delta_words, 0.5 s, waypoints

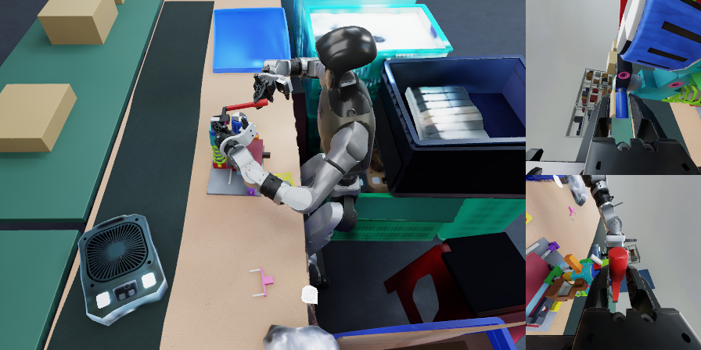R -15 704 822, -29 5 -96, -25 -97 2, 20. L -134 732 749, -50 13 86, 24 97 -1, 25. Camera 948, 0 79 61, 100 0 0

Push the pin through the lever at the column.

R close 20 L right 7 up 1 near 13 tipaway 0 open 1
